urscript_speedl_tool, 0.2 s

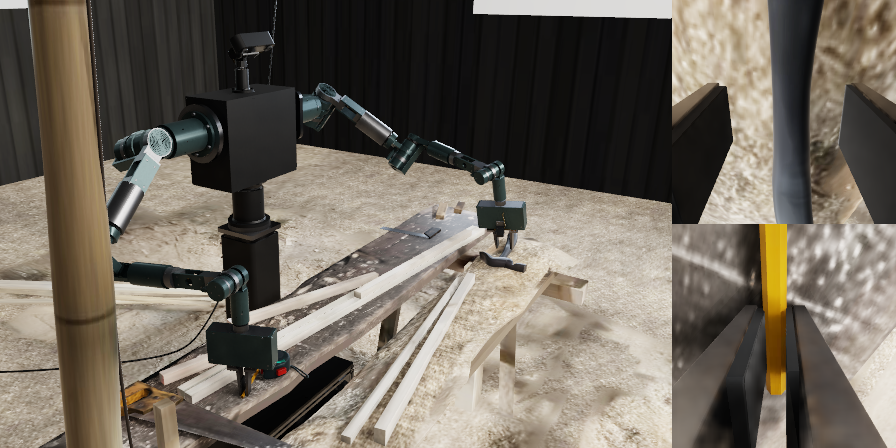R -208 866 1273, 1 100 0, 98 -1 -20, 6. L 563 810 2026, 20 97 15, -89 12 44, 41. Camera 870, 0 34 94, 100 0 0

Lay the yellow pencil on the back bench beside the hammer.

speedl(in_tool([0.006, 0.004, -0.176, 0.00, 0.01, 0.01]), a=5) # right
rq_move(255) # right
speedl(in_tool([0.000, 0.000, 0.000, 0.00, 0.00, 0.00]), a=5) # left
rq_move(126) # left
